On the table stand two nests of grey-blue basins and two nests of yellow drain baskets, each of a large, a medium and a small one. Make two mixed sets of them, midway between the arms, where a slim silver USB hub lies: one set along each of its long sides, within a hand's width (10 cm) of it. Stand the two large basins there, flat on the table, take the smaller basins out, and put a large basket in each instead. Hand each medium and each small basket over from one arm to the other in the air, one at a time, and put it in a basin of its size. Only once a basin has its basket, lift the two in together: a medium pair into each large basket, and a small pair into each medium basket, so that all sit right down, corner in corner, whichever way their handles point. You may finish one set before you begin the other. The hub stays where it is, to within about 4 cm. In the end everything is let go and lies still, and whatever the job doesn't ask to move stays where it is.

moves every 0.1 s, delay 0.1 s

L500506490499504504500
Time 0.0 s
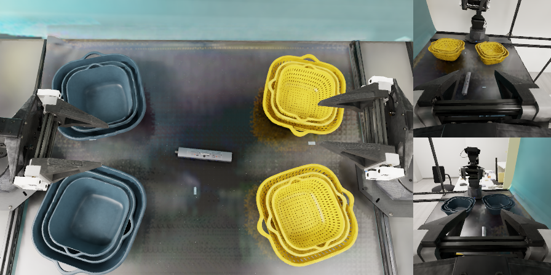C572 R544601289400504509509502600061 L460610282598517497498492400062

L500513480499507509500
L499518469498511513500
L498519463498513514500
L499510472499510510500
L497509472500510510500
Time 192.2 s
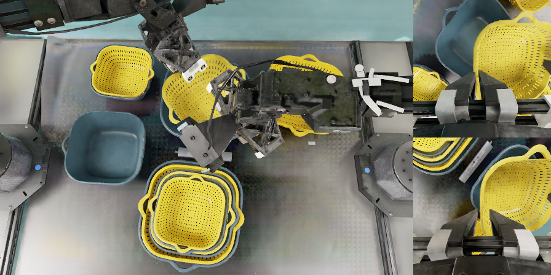C572 R516634301490598517441480578020 L494634329530595497560478423002

R513474495 L498498500
R520485497 L496496499500502500499
R530498500501501502500 L487496496500506500499
R536507502 L478495493500510500499
R539512503500502502500 L470495491500512499499
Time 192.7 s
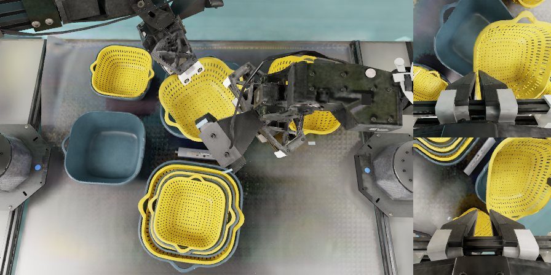C572 R524628300489598518441479578020 L492634327529595495556478420002

R540514504500503502500 L464498491500513499499
R528511504 L474498495500508499499
R528512505 L476500494500508500499
R533514505501502500500 L472502492500511500499
R527512505 L476501494500509500499
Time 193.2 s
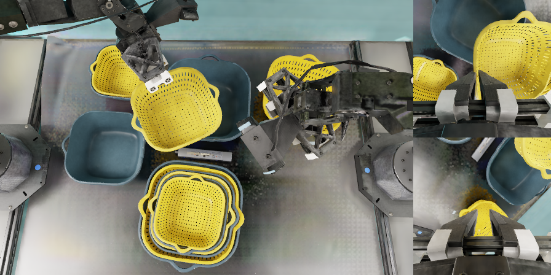C572 R538632300487597519443477579020 L480634323528595490541479411002

R529513504 L475502494500508500499
R534516505500503500500 L471503492500510500499
R530514505 L475503493500509500499
R531515505501503500500 L475504493499509500499
R535518505 L473505492499510501499
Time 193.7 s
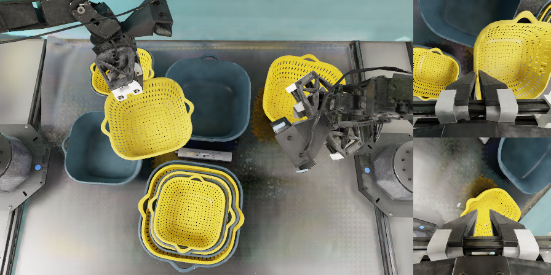C572 R550636302486597520445476580020 L470636319527595486526479406002

R532516504 L475504493499508501499
R533517505500503500500 L475506493499508501499
R536519505 L474506492499510500499
R535518504 L475506493499509501499
R533519504501502499500 L478506493499508501499
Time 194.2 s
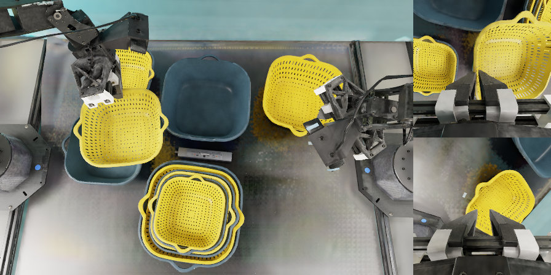C572 R566642304485596522448473581020 L458638315524595482509480402002

R530519504 L481506494499507501499
R527518504 L483507495499506501499
R522515503500502498500 L487506496499504501499
R517516502 L488506497499503501499
R513516502 L489506496499503501499
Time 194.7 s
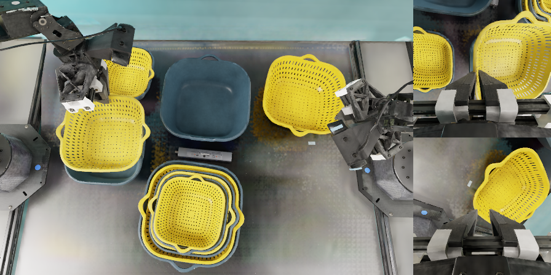C572 R575647305484596524449472581020 L452639313522596481500480402002

R511515503 L490506497499503501499
R509513502 L491505497499503501499
R508512501 L493504499
R505512501 L495504499
R503513501 L496505499499501501499
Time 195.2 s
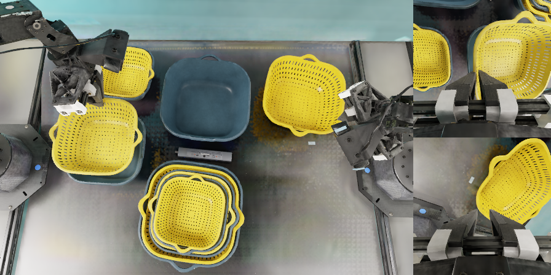C572 R578650306484596524449471581020 L449641312521596480496481402002

R502514501 L496506499499502501499
R502513501 L496505499
R503511500 L497504500
R504509500 L497503500
R504508500 L498503500
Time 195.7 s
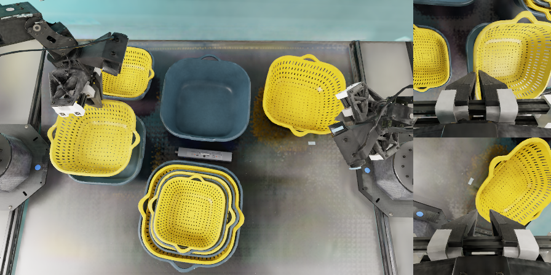C572 R578652307484596524450471581020 L449642312520596480494480402002

R504507500 L498503500
R504507499 L498503500
R503507499 L498502500
R503505499 L499502499
R502503500
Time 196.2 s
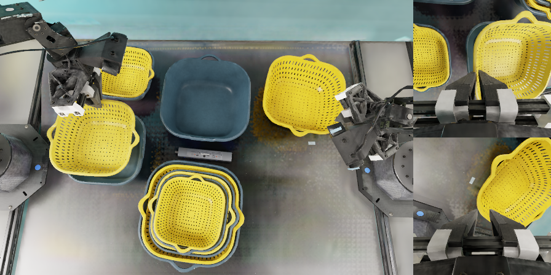C572 R578654307485596524449472582020 L448642312520596479495480402002

R501502500
hold
hold
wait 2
R500502500500501501500 L500509500
R500504499 L501517501
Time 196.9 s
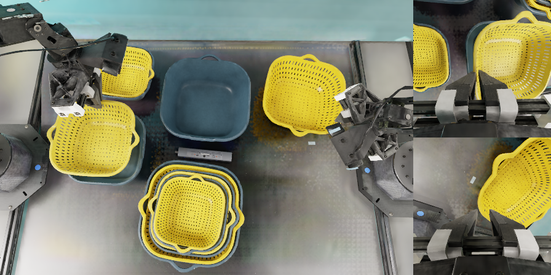C572 R579654307486596523449473582020 L448643312520596479495479402002

R499509501 L501524500
R498513503 L500525500
R498514504 L500522501
R498513504 L501517500
R498512503 L500513500
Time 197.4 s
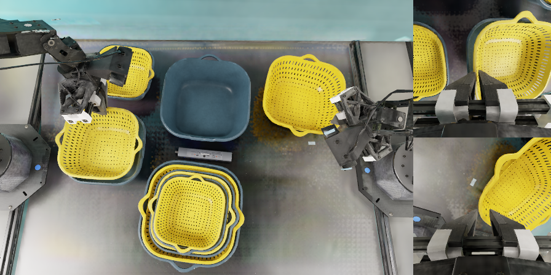C572 R578659307486596523450473582020 L448652312520596479495479402002

R498511503 L500510500
R498509503 L500508500
R499508503 L500507500
R499506502 L500505500
R500503501 L500506500
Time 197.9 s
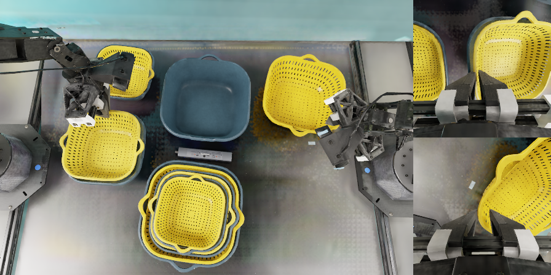C572 R577663308486596523450473582020 L448656312520596479495479402002

L500507500
L500506500
L499504500
hold
hold
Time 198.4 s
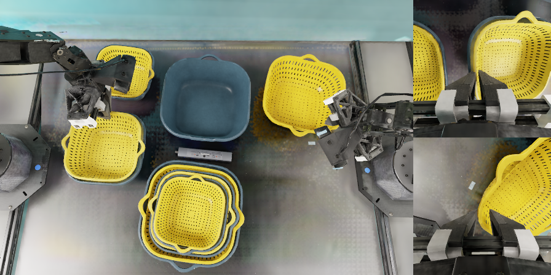C572 R577664309486596523450473582020 L448658312520596479495479402002

hold
hold
R500500500500500500480 L500500498500499499514
R500500500500500500480 L500500497500499499513
R500500500500500500493 L500499497500500500509
L500498499
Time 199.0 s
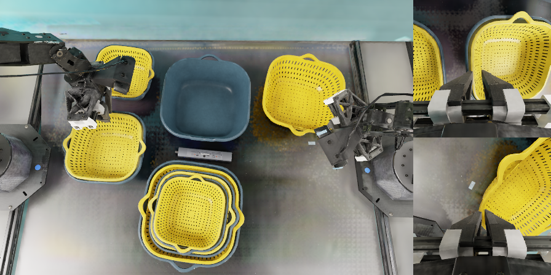C572 R577664309486596523450473582002 L448659311520596478495479402014

L499493500
L499489501
R500488500 L498482504
R500476500 L499476507
R498472501 L501478508
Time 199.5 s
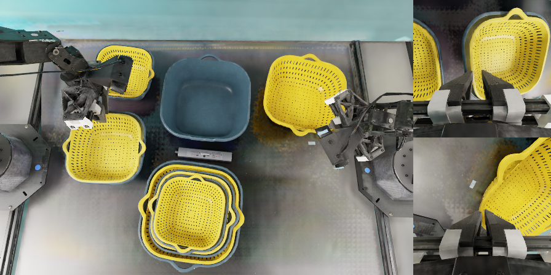C572 R578662308487596523450474583002 L446656311519596477495478403014

R496475502 L502484506
R496481501 L503488504
R495483501 L504490504
R495485501 L504490505
R495486501 L504491505
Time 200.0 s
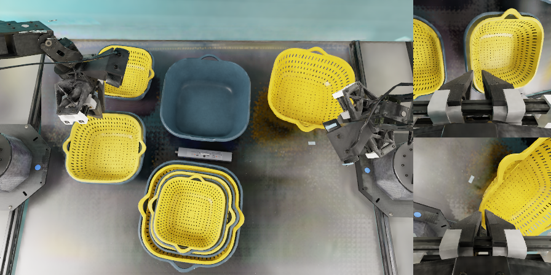C572 R579655308488597523451474583002 L446652311519596477495478403014

R495486501 L504491504
R495486501 L504491504
R495488501 L504491504
R495491501 L504492504
R495493501 L504493504
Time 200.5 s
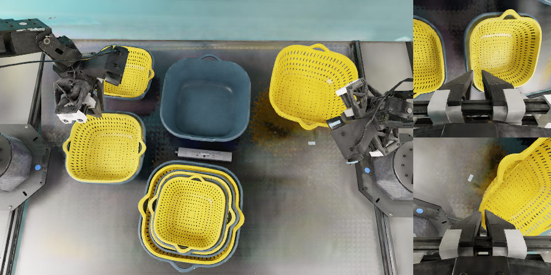C572 R579652308488597523451474583002 L446651311519596477495478403014

R495494501 L504494504
R495495501 L504494504
R495495501 L503496503
R496496501 L502498502
R498498500
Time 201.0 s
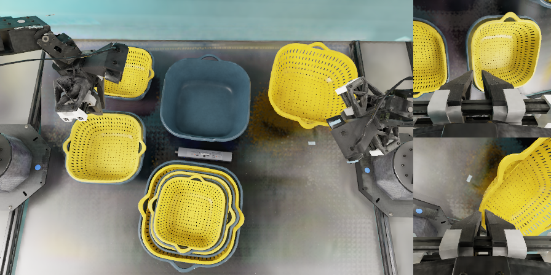C572 R578651309487596523451473583002 L447650312520596479495479402014

hold
hold
hold
R497490500 L500499501499499498514
R494481500500499500499 L501498502498499496514
R482477499500498500499 L501498503498499495508
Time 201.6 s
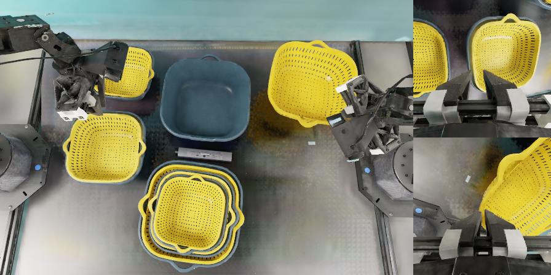C572 R577649309486596523451473583002 L447649313521595478495479402023

R471478498500497499499 L501499502498499496500
R470483498500497499499 L500500501498499497500
R468489498 L500500501497499496500
R464492499500498500499 L500501502497499495500
R465494499 L500501501497499496500
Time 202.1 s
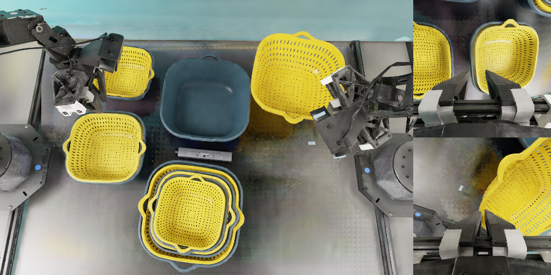C572 R565641308486596522448474581002 L448648315528593477495477403028

R464496498500498500499 L499503500497499496500
R461498498500498500499 L499503500496499496500
R463499498501497500499 L499504500496499496500
R462499498 L499505500496499496500
R460499498501498500499 L499506499496499497500
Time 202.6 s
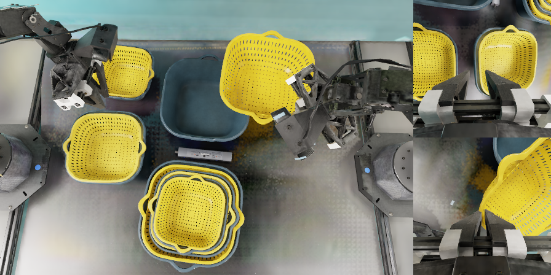C572 R549640308486597522445474579002 L449647317536590475495475403028

R462499499500498501499 L498506499496499497500
R463499499500498501499 L498507497496499498500
R466500498 L498508496497499499500
R469500497501498501499 L498508495
R478499498 L498507495
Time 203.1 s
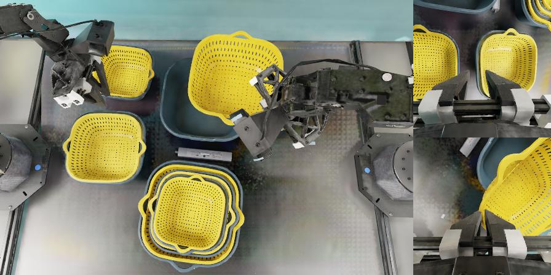C572 R533641308486597522442474578002 L449647318540588474495473404028

R482499498500498501499 L497507494
R484499499 L498507494
R486499499 L497507494
R489498498 L497507495
R490498498 L498507494
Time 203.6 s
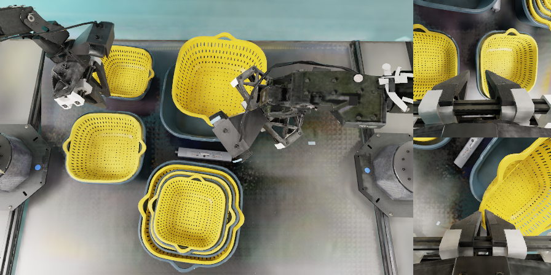C572 R526642308486597522441474577002 L449648318540588474496473404028

R491498498 L498507494
R493500498 L497508494
R493500498 L497509494
R494500498501499501499 L498508494
R496498498 L498507494
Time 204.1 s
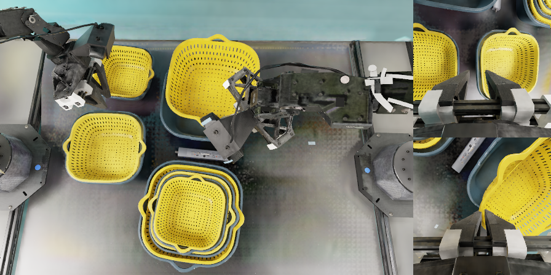C572 R522643308486597521441475576002 L449649318540588474496473404028

R497497498 L498506494
R498495499 L497506494
R499496499 L497505494
R499496499 L497506494
R499496499 L498504496
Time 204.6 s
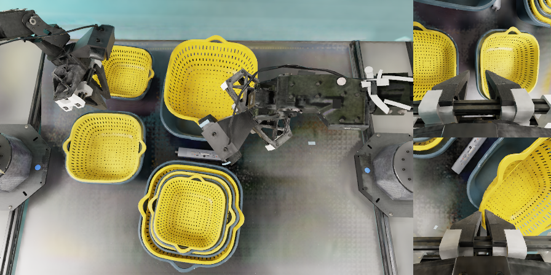C572 R522644308486597522440474576002 L449650317540588473496473404028

R499496499 L499503498
R500496499 L500501498
R500496500
R500497500
R500497500
R500498500
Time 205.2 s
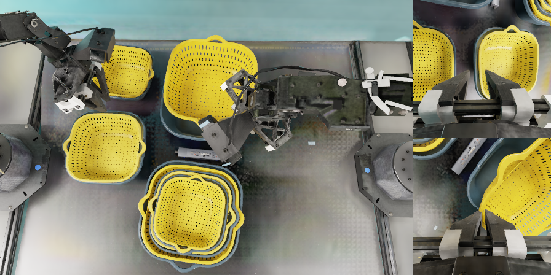C572 R522643307486596522440474576002 L448650316540587472495472404028

hold
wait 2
R498509500 L500501500500499499500
R495520499 L500503500500497499500
R495531499 L500510497
R498538499500501497499 L500514497
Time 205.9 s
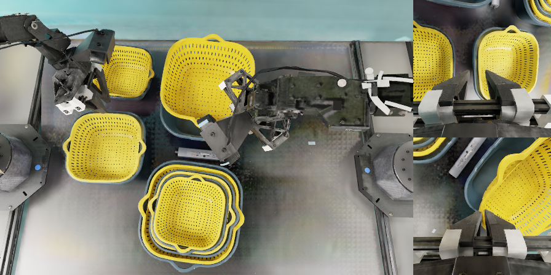C572 R520644307483596522441472576002 L448652316540587472497471404028

R500536499500501497499 L500515496
R502531499 L500516495
R503525499 L500516495
R504521499 L500514496
R505519500 L500512496
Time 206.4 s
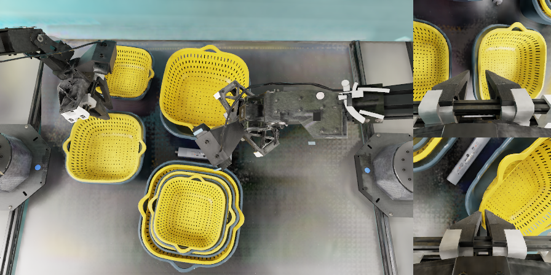C572 R518654307483596523442471577002 L448658314541587473498472404028

R504518500 L500510496
R505517499 L499509497
R505517500 L499506498
R505517500 L499504498
R505517500 L499502499
